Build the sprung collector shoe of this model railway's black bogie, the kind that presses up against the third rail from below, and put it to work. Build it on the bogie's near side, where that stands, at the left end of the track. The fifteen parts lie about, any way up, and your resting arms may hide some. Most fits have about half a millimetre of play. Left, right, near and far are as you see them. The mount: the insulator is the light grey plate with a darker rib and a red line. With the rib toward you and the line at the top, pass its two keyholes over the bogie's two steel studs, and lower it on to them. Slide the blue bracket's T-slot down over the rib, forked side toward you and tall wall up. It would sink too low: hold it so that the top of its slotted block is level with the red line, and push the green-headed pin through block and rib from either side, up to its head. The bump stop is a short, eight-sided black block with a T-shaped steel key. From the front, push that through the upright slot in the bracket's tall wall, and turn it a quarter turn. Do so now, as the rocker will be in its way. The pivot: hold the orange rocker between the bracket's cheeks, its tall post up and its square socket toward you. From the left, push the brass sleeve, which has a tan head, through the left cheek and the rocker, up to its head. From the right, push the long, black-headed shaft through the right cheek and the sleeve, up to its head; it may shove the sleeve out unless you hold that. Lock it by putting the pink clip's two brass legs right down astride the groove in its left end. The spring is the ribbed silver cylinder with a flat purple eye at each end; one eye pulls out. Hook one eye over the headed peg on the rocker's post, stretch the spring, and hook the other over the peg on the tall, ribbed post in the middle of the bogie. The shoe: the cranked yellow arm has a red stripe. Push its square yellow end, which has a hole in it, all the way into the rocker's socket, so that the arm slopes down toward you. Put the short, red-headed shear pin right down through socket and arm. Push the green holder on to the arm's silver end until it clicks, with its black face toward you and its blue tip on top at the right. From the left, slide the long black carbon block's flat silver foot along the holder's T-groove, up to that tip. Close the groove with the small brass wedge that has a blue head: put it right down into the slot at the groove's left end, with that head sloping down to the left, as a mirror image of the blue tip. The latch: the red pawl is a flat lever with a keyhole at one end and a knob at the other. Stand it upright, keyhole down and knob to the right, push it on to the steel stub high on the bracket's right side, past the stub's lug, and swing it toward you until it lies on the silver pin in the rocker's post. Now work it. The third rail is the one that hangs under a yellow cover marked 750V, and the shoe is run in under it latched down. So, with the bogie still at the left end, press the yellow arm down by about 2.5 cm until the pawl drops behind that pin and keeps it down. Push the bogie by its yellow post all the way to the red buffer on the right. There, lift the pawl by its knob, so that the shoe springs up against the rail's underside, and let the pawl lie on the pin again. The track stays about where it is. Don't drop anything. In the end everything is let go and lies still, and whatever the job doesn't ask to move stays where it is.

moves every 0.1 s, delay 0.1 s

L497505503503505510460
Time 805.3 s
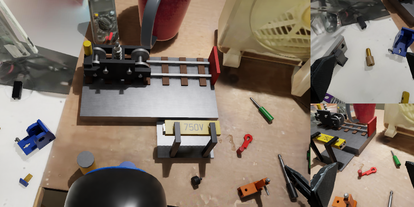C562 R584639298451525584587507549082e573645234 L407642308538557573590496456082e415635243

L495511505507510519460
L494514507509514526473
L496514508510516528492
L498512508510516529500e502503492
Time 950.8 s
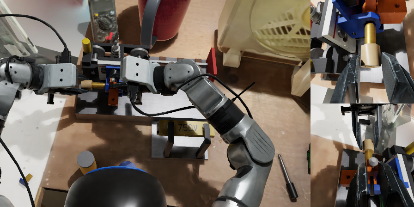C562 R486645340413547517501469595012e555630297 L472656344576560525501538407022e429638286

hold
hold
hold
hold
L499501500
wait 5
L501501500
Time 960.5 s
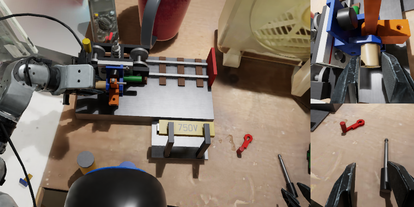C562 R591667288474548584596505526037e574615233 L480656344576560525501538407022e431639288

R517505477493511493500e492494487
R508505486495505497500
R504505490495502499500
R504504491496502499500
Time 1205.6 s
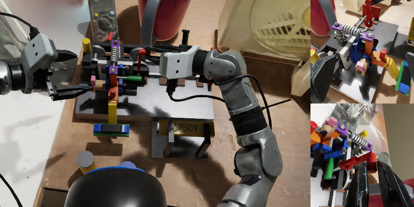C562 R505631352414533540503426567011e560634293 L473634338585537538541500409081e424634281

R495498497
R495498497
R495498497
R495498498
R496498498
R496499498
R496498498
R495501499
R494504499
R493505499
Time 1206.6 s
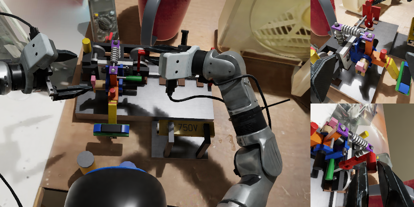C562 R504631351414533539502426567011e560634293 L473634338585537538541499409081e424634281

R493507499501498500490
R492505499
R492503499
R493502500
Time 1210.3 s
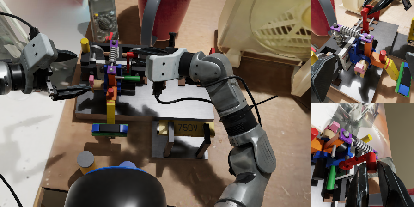C562 R498634351414534539502426567011e557636294 L473634338585537538541499409081e424634281

R496499499
R496499500
R496499499
R496499499
R496499499
R496499499
R496499499
R498499499
R500499499
R500498499
hold
R499500500
R497500500
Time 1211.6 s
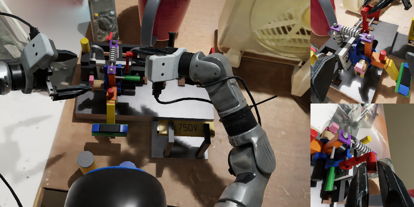C562 R498633351414533539502425567011e557636294 L473634338585537538541499409081e424634281

R496500500
R495500500
R497500500
hold
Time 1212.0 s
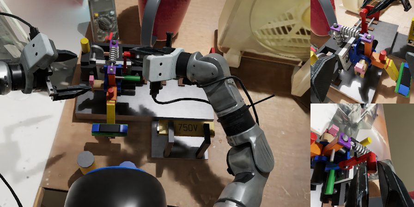C562 R496633351414532539502426567011e557636295 L473634338585537538541499409081e424634281

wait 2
R498500500
R496500500
R495500500
R496500500
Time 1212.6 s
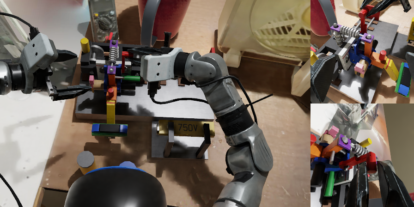C562 R495633351414532539502426567011e556636295 L473634338585537538541499409081e424634281

R497500500
R497500500
R498500500
R497500500
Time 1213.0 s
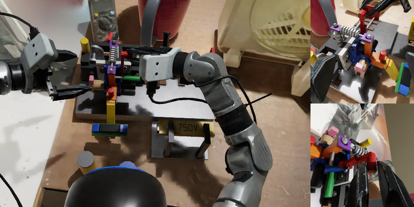C562 R495633351414533539502426567011e556636295 L473634338585537538541499409081e424634281

R498500500
R498500500
R498500500
R498500500
R498500500
R498500500
R498500500
R498500500
R498500500
R498500496508500500490
R498500493516500500490
R497500490522500500490
R497501489523499500490
R498501493515499500490
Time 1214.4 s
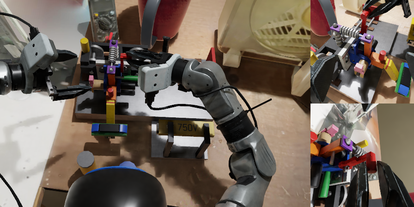C562 R495633349414525545502415553011e559638293 L473634338585537538541499409081e424634281

R498501493513499500490
R499502493514500500490
R499502492514500500490
R500502493515500500490
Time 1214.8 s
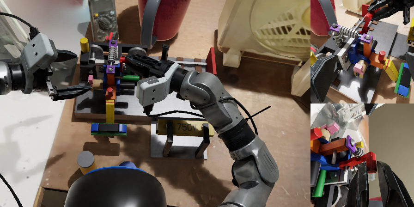C562 R494634347414517549501407536011e561641290 L473634338585537538541499409081e424634281

R500503493516499500490
R500503493515499500490
R500502495509500500490
R500502498503500500490
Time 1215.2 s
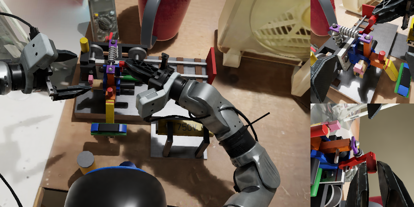C562 R494634345414509550501402519011e562644288 L473634338585537538541499409081e424634281

hold
hold
hold
R500501499500500500514
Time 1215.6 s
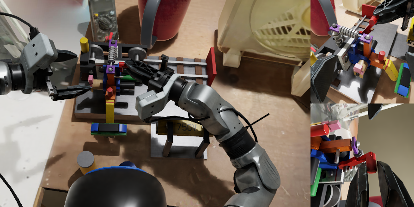C562 R494634345414508551501401517011e562644288 L473634338585537538541499409081e424634281

R500501499500500500505
hold
R503502501
R503502501
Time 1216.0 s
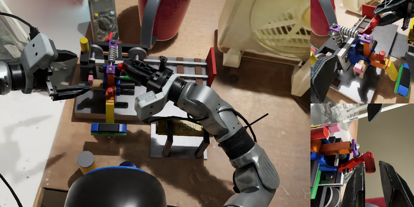C562 R494634345414508550501401517016e562644288 L473634338585537538541499409081e424634281

R502501501
R502501501
R502503498496500500500
R501505494492499501500
R501507492489500501500
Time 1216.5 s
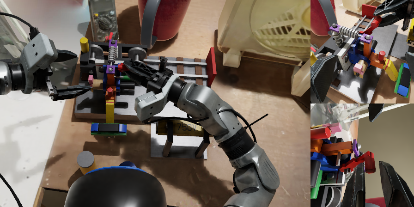C562 R493635344414509549501402519016e562645288 L473634338585537538541499409081e424634281

R503507492489501501500
R503507493489501500500
R503507494490500500500
R503505497493500500500
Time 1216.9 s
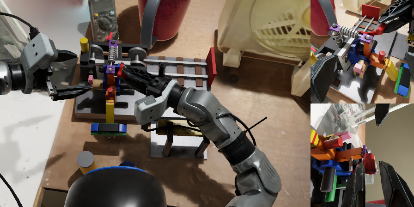C562 R493638341413514548502405531016e563646286 L473634338585537538541499409081e424634281

R503506498493501500500
R503507498493501500500
R503506498494501499500
R504506498494501499500
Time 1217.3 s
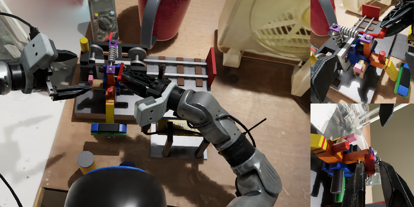C562 R493640340413517546502408538016e563646286 L473634338585537538541499409081e424634281

R504506498494501499500
R503504499496501500509
R503502500498501500510
R503501501499501500506
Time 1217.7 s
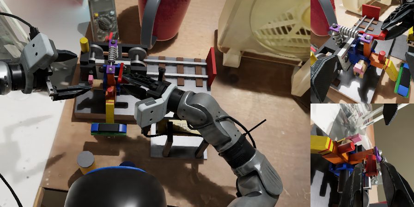C562 R493641339413519545502409542022e564646285 L473634338585537538541499409081e424634281

R503501501
R503501501
R503501501
R503501501
R503500501
R503500501
R502500501
R502501501
R502501501
R502501501
R502501501
R502501501
R502500501
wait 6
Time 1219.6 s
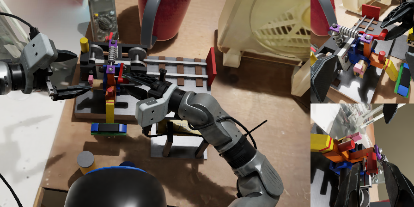C562 R494641339413520546502410543025e564646285 L473634338585537538541499409081e424633281

R506499497 L503504491497503508460
R512498494 L507507481495505515460
R520495487 L510520476493510520460
R525491483 L512533477492513521460
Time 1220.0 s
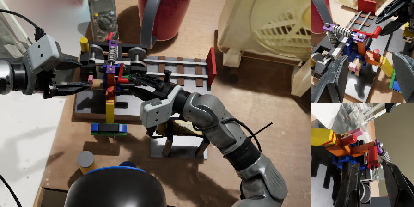C562 R497642338414521547502410544025e566645283 L475634335582546533536502407043e425631282

R523484488510503499500 L521535488493510516464
R517477495520507499500 L530532496494507511480
R513473498529508498500 L528524503496503506500
R514474498531509498500 L520518507499501504500
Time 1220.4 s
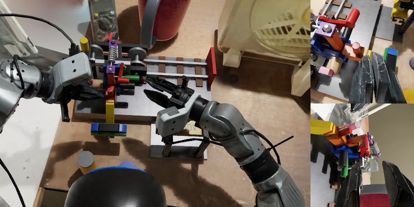C562 R506637335417515554504406532025e572643276 L483644330577561518524499403000e428630286

R513474495532506498500 L509510506
R513474493532505498500 L503504504
R518479495533502498500 L499501503
R522484496533501497500 L499501502
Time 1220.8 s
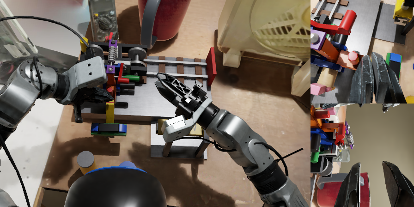C562 R511628334422495562504400496025e574644270 L487647331575564517522499403000e431631289

R533497501528497494500e505494493
R540508504524495491500e504489499
R542513505512491489500
R540512503503488490500
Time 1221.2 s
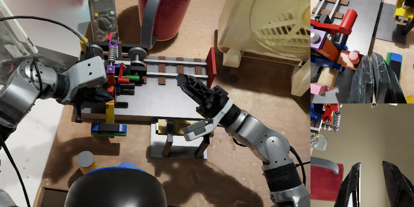C562 R522626334419481555497407463025e575642269 L487648331575564517523499403000e431631289

R537512499489488495500
R537518496478490499500
R535529494472496502500
R533539495470502504500
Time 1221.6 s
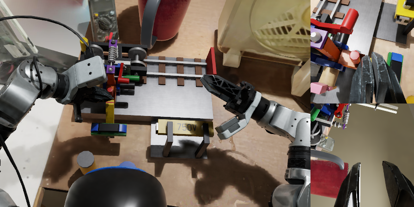C562 R535629335411490545496404471025e574634274 L487648331575564518523500403000e431631289

R527540496474505503500
R523533497480506503500
R514520497488504502500
R506511498494502501500e501496499
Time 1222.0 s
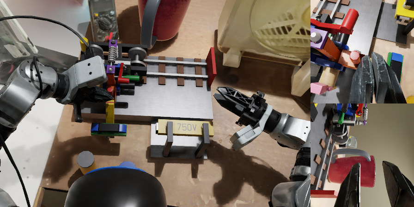C562 R544640334414500551499400498025e574634275 L487648331575564518523500403000e431631289

R501505499e501495499
R500503499
hold
hold
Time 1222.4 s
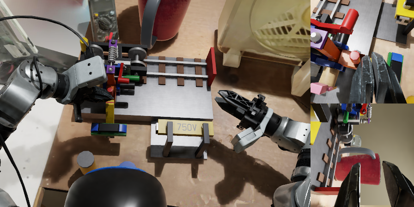C562 R545642333415501552500400501025e574633275 L487648331575564518523500403000e431631289

hold
hold
hold
hold
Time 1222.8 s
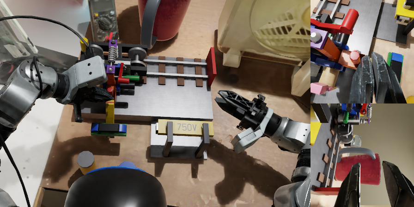C562 R545642333415501552500400501025e574633275 L487648331575564518523500403000e431631289

hold
hold
L500503500
L500506500
L500509501
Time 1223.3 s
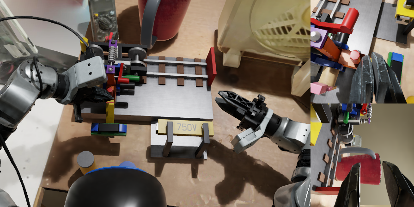C562 R545642333415501552500400502025e575633274 L487648331575564518523499403000e431632289

L500508501500499500500
L500507500
L500506499
L501505499
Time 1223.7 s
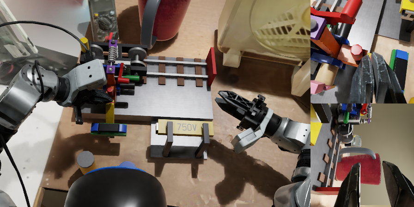C562 R545642333415501552500400502025e575633274 L487652332575564518525499403000e430634288

L501504499
L500505499
L500507499
L500508499
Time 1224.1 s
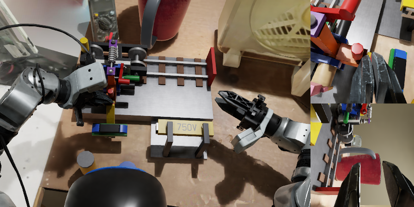C562 R545642333415501552500400502025e575633274 L487653332575563518524499403000e430635288

L500508499
L499508499
L499508499
L499507499
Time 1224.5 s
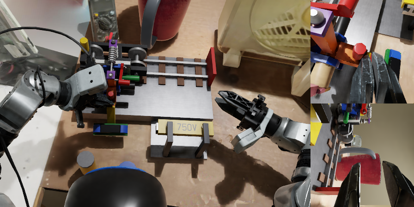C562 R545642333415501552500400502025e575633274 L487655332576563518524500403000e430636287

L499506499
L499505499
L499505499
L498505499
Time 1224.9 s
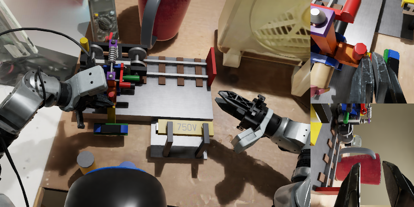C562 R545642333415501552500400502025e575633274 L487655332576563518523500403000e430636287

L498505499
L498505499
L498505500
L498505499
L499504500
L499504500
L499504500
L499504500
L499504500
L498504500
L499503500
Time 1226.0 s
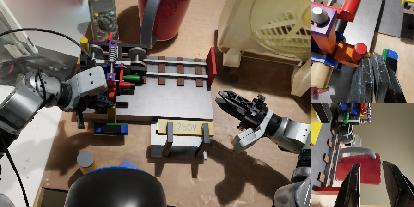C562 R545642333415501552500400502025e575633274 L487656331576563518523500403000e430637287

L499502500
L499502500
L499502500
L499502500
L499502500
L499502500
L499502500
L499502500
L499502500
L499502500
L499499500
L499496499
L499494499
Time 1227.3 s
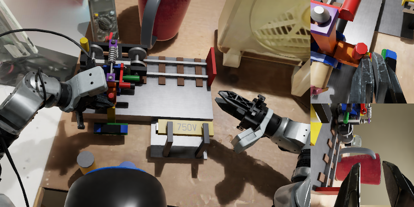C562 R545642333415501552500400502025e575633274 L487656331575563518524500403000e430636287

L500492499
L500485499
L500478499
L495474499499500499540
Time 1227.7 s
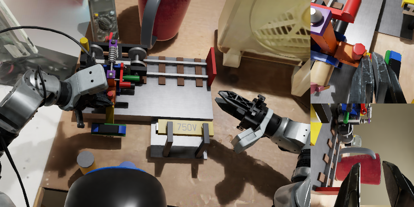C562 R545642333415501552500400502025e575633274 L487654331574565519525500403000e430635288

L490473497498499499540
L469475498495492500531
L452474501493486500512
L453480515491486497500
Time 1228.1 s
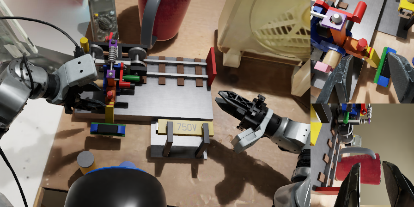C562 R545642333415501552500400502025e575633274 L479647331572567520531494405039e429629287

L464484536494486494500
L474492553503482493500
L478497558508477492500
L487499556514478492500
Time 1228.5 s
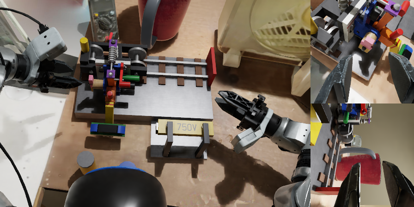C562 R545642333415501552500400502025e575633274 L467644343570564531551486415040e430626288

L493495556519480493500
L498496545518486496500
L502495535515492497500
L502492520510497498500
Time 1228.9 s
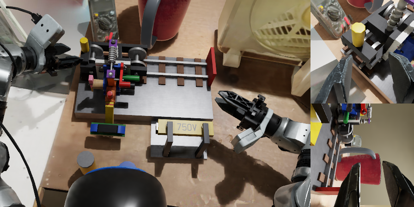C562 R545642333415501552500400502025e575633274 L465648360564554555568494427040e434631292

L501490509507499499500
L501489503505501500500
L504489501504502499500
L504488500504502499500
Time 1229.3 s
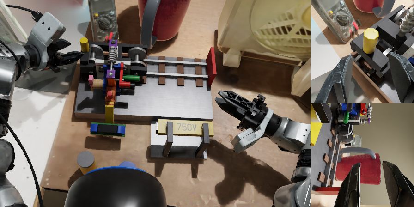C562 R545642333415501552500400502025e575633274 L464649364562552559570497429040e436632293

L504488500503502499500
L505488500503502499500
L504489500503502499500
L504489500503502499500
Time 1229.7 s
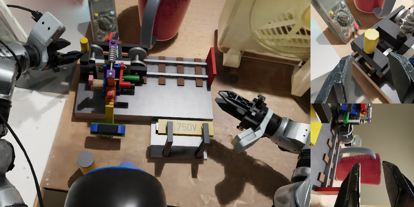C562 R545642333415501552500400502025e575633274 L464649364562552560571497429040e436632293

L504489500503502499500
L504489500504502499500
L504489500504502499500
L504488500503503499500
L504488500503502499500
L503488500503502499500
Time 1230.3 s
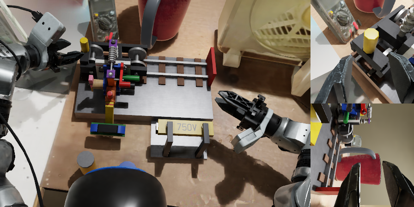C562 R545642333415501552500400502025e575633274 L464649364562552559571497429040e436633293

L504489500504502500500
L504490500503502500500
L504490500503502499500
L504490500503502499500
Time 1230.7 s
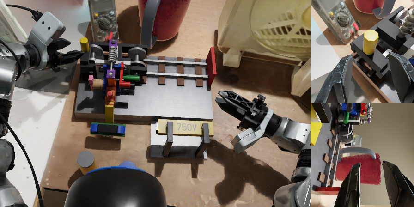C562 R545642333415501552500400502025e575633274 L464648364562551560570497429040e436632293

L504490500503502499500
L504490500503502499500
L504490500503502499500
L503490500503502499500
L503490500503502499500
L503492500503502500500
L502493500
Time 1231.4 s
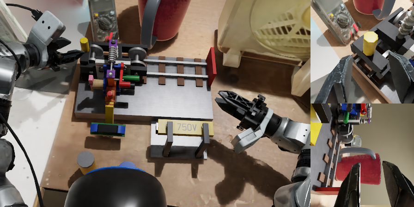C562 R545642333415501552500400502025e575633274 L465648364562551560570498429040e436632293

L502493500
L502494500
L502494500
L502494500
L502494500
L502494500
L502494500
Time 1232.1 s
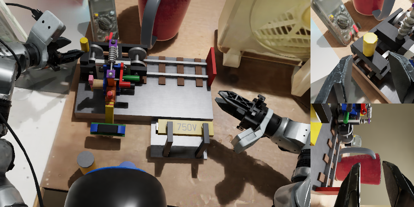C562 R545642333415501552500400502025e575633274 L465647364562550560570499428040e436632293

L501496500
L501498499
hold
hold
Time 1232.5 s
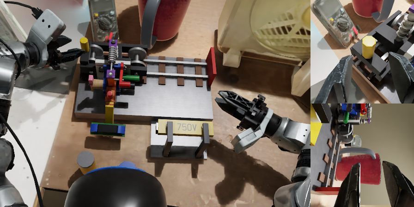C562 R545642333415501552500400502025e575633274 L465646364563550560569500428040e436632293

hold
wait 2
L502504503
L505507506
L506510508
